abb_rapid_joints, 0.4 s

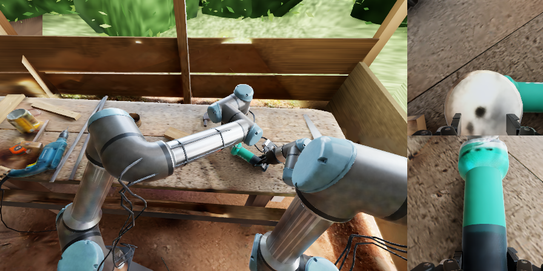R joints 69 -76 134 -156 -61 106, 506 -267 28, 28 41 -87, 82 -57 0, 52. L joints 39 -52 67 -106 -84 -197, 588 -122 132, 8 5 -100, -56 -83 -8, 56. Camera -47 -17 890, 64 4 -77, 6 -100 0
T_ROB_R: MoveAbsJ [69.4,-76.3,133.9,-155.5,-61.1,106.5], vmax, fine, tool0;
T_ROB_R: g_MoveTo 52.5;
T_ROB_L: MoveAbsJ [38.7,-52.2,67.1,-105.7,-84.5,-197.1], vmax, fine, tool0;
T_ROB_L: g_MoveTo 56.1;

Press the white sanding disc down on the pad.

T_ROB_R: g_MoveTo 12.5;
T_ROB_L: MoveAbsJ [39.0,-50.2,64.7,-105.3,-84.5,-196.7], vmax, fine, tool0;
T_ROB_L: g_MoveTo 55.8;
